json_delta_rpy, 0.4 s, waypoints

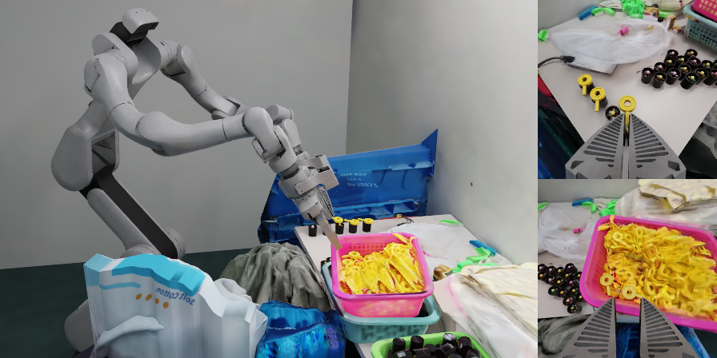R 733 -225 190, 47 23 -85, 45 -89 0, 40. L 610 200 76, 56 -13 -82, -24 -97 -1, 6. Camera 1068 -1665 907, -32 88 -34, 94 34 0

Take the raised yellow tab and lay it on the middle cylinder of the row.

{"right": {"position": {"x": 1.3, "y": -2.5, "z": 1.3}, "rotation": {"roll": -0.3, "pitch": -0.1, "yaw": -0.2}, "grip": 0.35}, "left": {"position": {"x": 2.2, "y": 4.9, "z": -3.2}, "rotation": {"roll": -0.7, "pitch": 1.1, "yaw": 3.9}, "grip": 0.00}}
